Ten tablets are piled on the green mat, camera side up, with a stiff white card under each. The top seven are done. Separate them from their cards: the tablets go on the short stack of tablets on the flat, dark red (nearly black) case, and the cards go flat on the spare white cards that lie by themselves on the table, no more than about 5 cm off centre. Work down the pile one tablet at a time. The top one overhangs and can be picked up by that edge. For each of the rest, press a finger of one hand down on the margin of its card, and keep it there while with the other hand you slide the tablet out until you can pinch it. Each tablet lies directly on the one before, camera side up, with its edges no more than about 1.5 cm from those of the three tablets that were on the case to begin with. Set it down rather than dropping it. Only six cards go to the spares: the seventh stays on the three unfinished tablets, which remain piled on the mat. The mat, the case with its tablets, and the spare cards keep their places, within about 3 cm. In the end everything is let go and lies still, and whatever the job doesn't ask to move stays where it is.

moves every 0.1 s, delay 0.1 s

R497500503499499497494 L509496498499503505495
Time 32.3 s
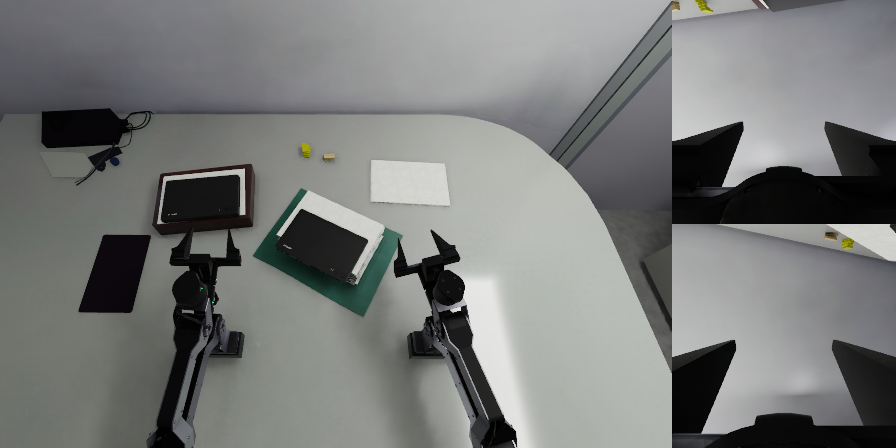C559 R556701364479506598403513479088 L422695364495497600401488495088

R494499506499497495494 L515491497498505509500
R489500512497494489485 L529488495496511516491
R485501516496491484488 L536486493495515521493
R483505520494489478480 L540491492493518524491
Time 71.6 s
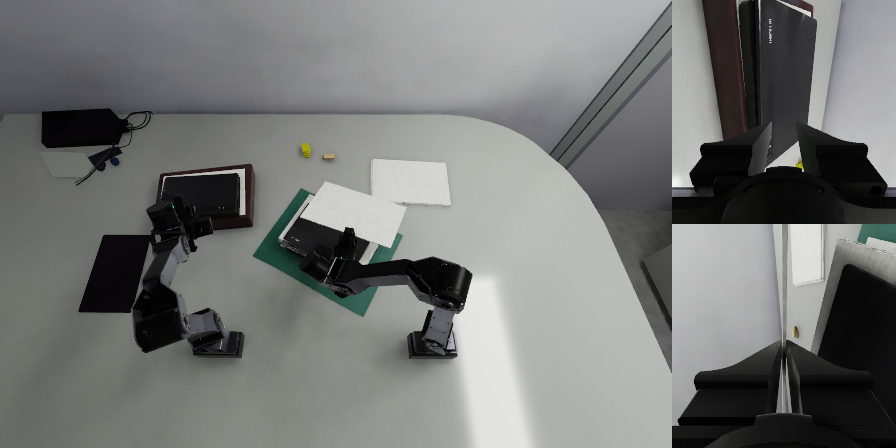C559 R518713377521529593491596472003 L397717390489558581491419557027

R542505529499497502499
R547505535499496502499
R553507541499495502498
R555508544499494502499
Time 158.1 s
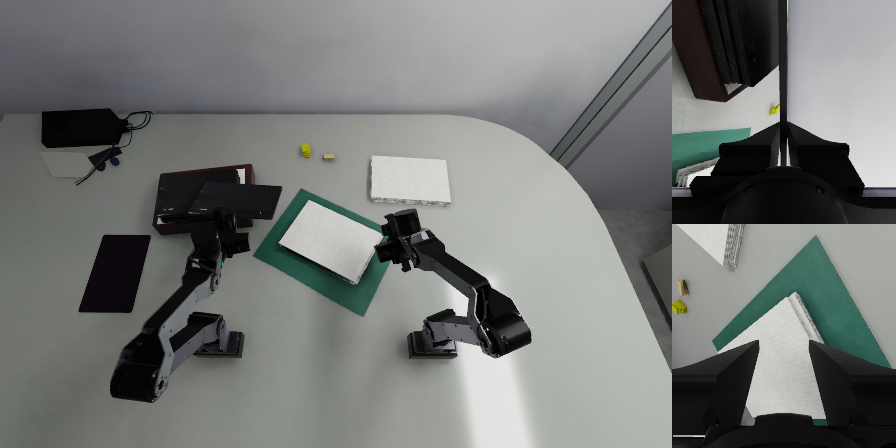C559 R541727370475580554535560428053 L423709387502533594499406533005

R493503453497491499517 L431493534506488501495
R491505462498494500509 L434494535506488502495
R495505478 L451496531506490502495
R499504490 L465497527506492503495
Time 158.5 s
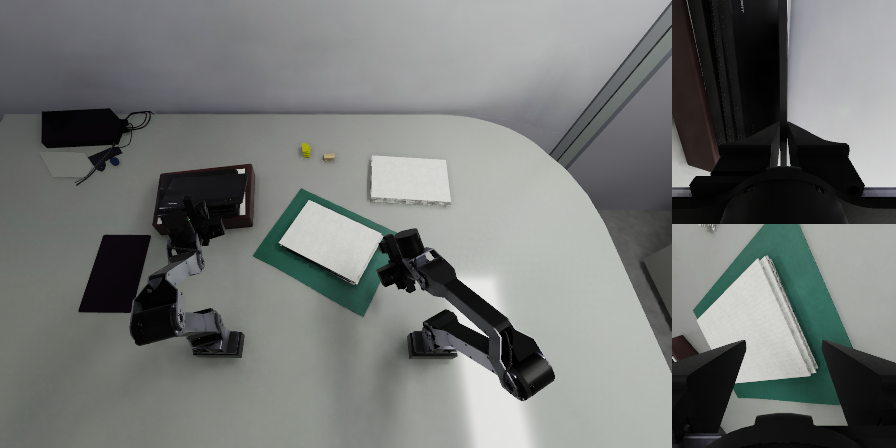C559 R538727356470581550541559430069 L401713398489532594494405532005

R501503497 L481492517506496502495
R501503497 L488489508504498502495
R501503497 L491488503504498502495
R501503497 L491488502504498501495
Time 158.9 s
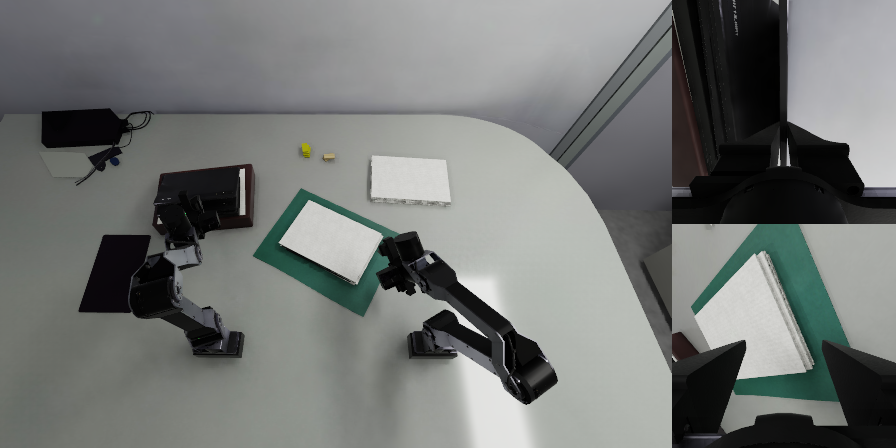C559 R538727356470581550541558430069 L399714402487531594494405530005

R501502498 L491488502504498501495
L491488502504498502495
L494489503504499502495
L497490503503500501495
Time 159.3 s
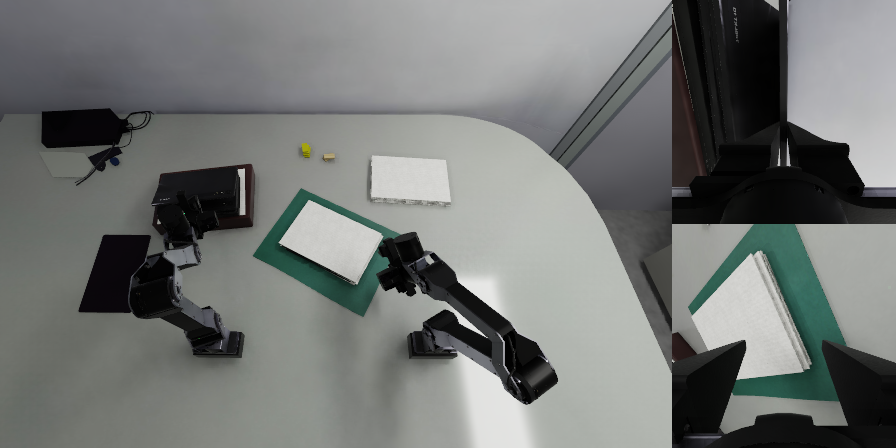C559 R538728355470582549542558430069 L397713402486530594494404529005

L498492502
L499495501
L500498500
hold
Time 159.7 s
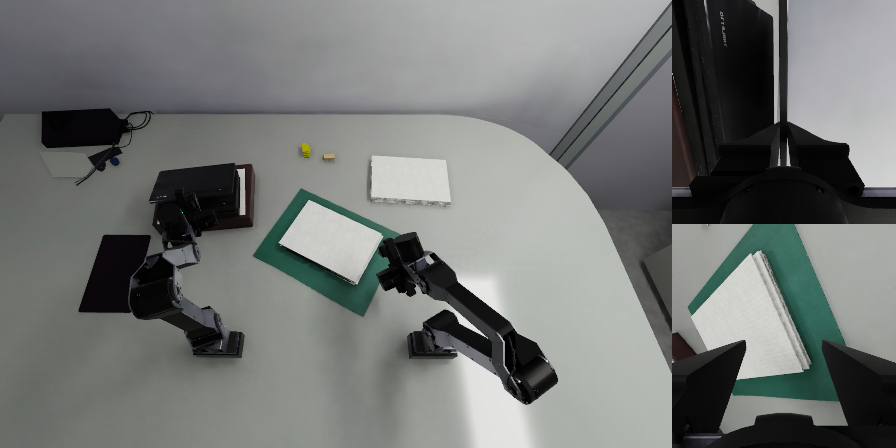C559 R538728355470582549542558430069 L396711402485528595495404527005

hold
hold
L500508499
L500516499
L501517498498500500514
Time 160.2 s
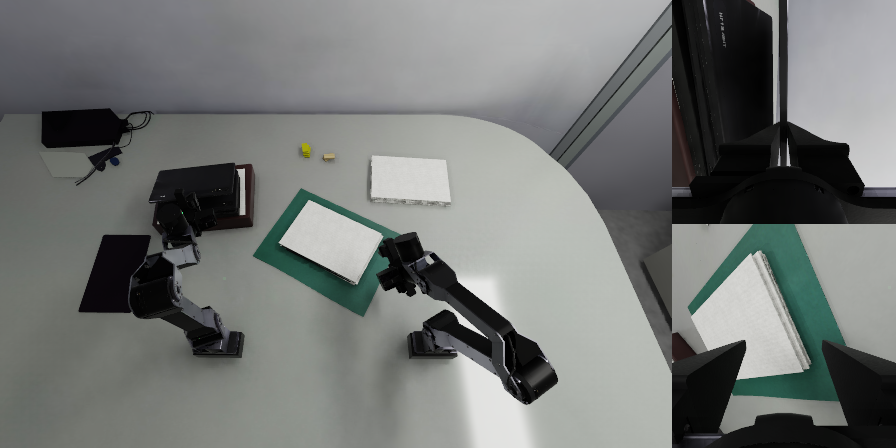C559 R538728355470582549542558430069 L396712403485527595495404526005

L501515498495500499506
L501512498489500498509
L501516496483500497500
L502514496481500497509
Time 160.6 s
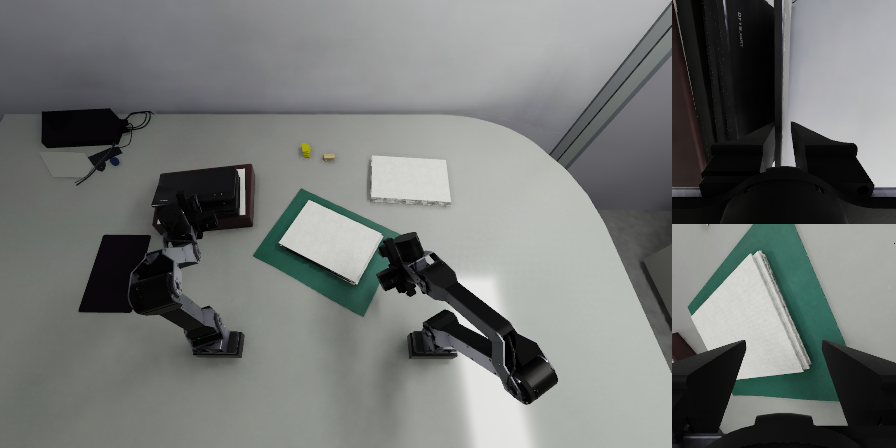C559 R538728355470582549542558430069 L396716402486537592493407536017

L502515496480500497507
L503515497482501498506
L504514497485501498500
L505512492490501498500
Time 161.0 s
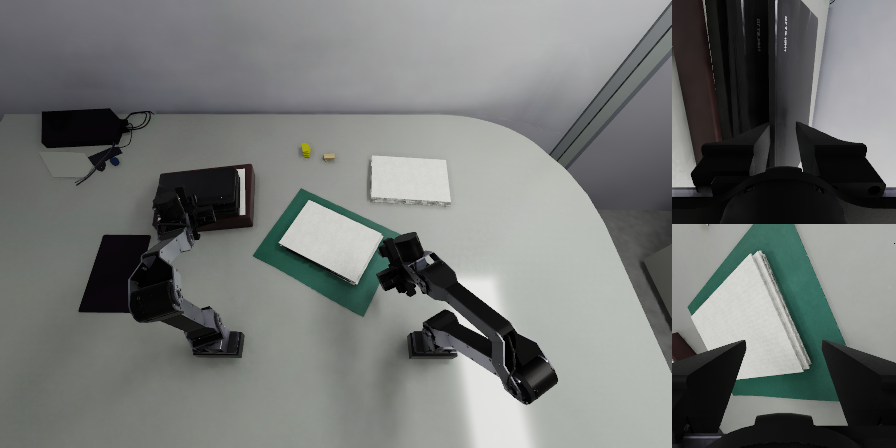C559 R538728355470582549542558430069 L395718401486554583490416553026

L506511487494501499500
L508510480496501499500
L509512475495501499500
L508508476495501499500
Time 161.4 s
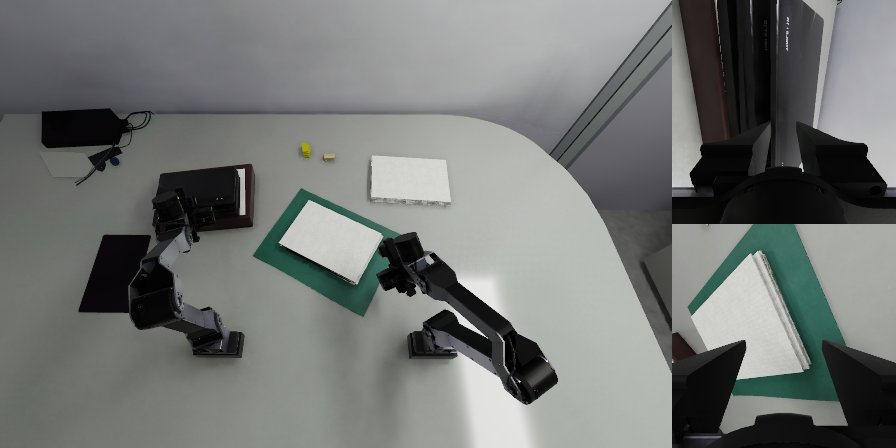C559 R538728355470582549542558430069 L396718398487556582490417555026

L506503479495500499500
L504498479494500499513
L504493479494500499513
L504485481495500499522
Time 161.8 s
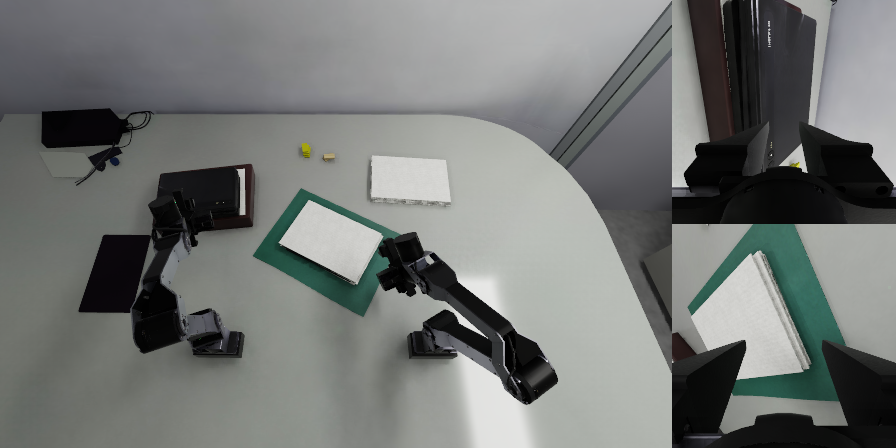C559 R538728355470582549542558430069 L398712391486556582490417555038

L504480484496501499516
L503486488495501498523
L502493492495500498516
L502504494495500499508
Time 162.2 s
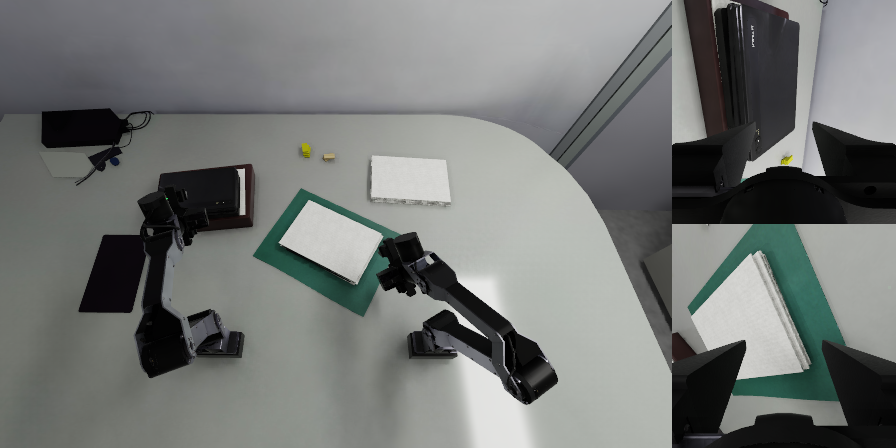C559 R538728355470582549542558430069 L398701388487555582491417555068

L502512494495500499500
L502516494494500498500
L503516495494500498500
L502516495494500498500
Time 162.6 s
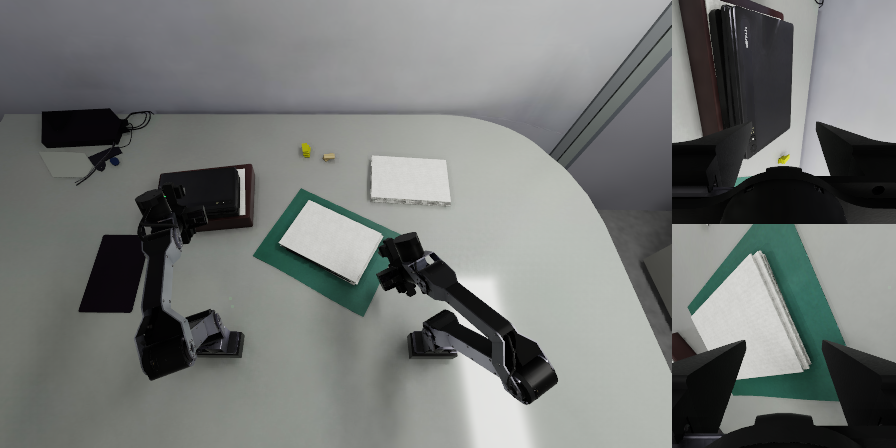C559 R538728355470582549542558430069 L398699388487555583491416554069

L503517495494500498500
L502512496495500499500
L502508497497500499500
L501505499
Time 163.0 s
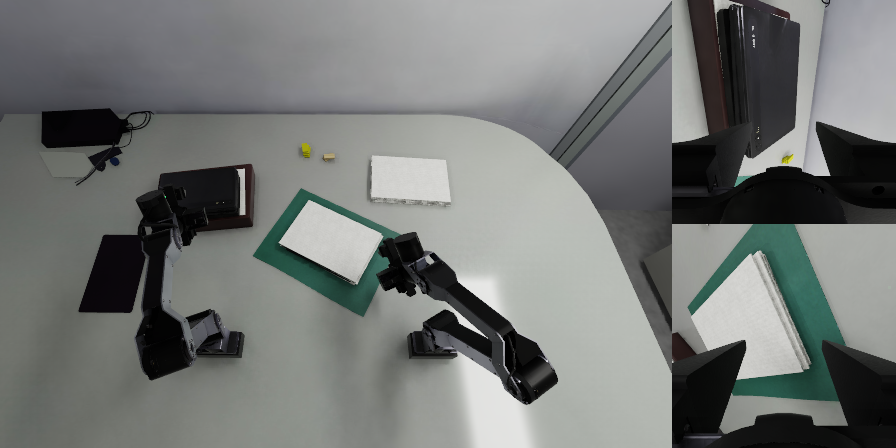C559 R538728355470582549542558430069 L399701387487557581490418556069

L501503500
L501502500
hold
hold
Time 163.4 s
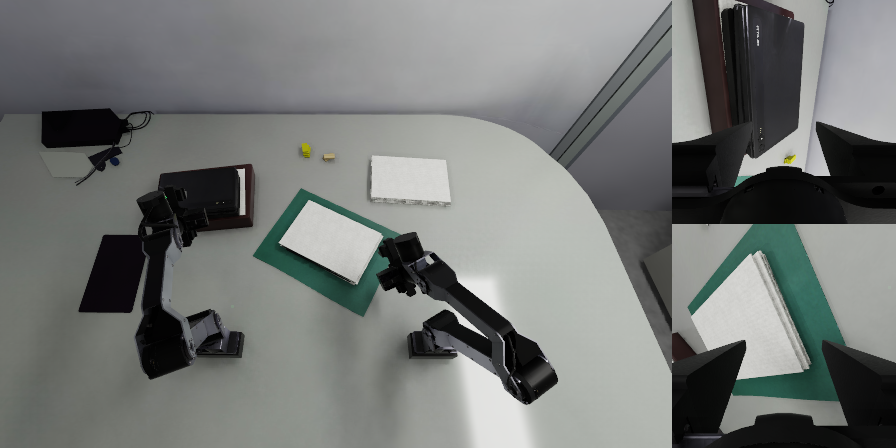C559 R538728355470582549542558430069 L399702387487558580490419557069

hold
hold
hold
hold
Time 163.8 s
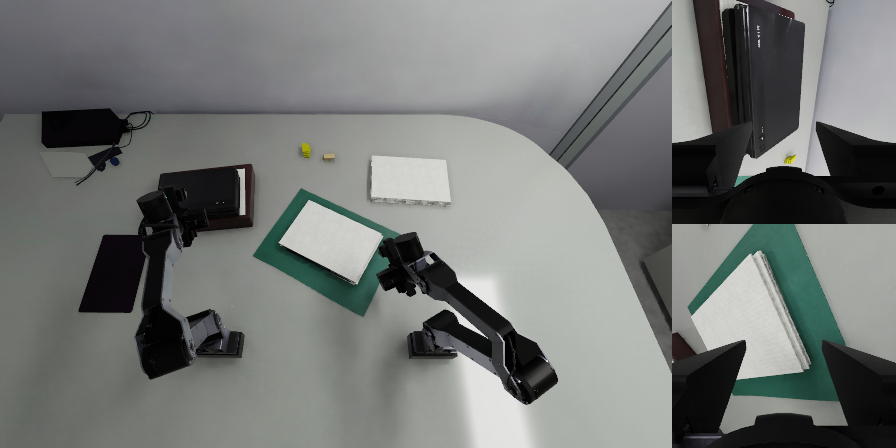C559 R538728355470582549542558430069 L399702387487558580490419557069

hold
hold
hold
hold
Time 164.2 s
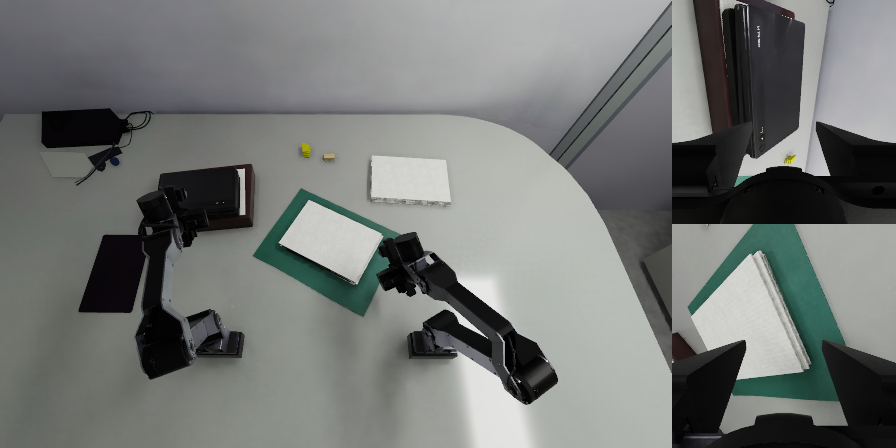C559 R538728355470582549542558430069 L399702387487558580490419557069

hold
hold
hold
hold
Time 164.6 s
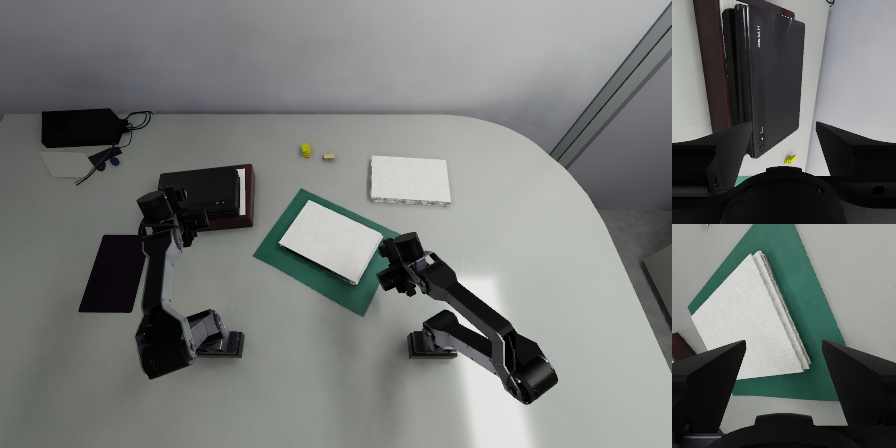C559 R538728355470582549542558430069 L399702387487558580490419557069

done
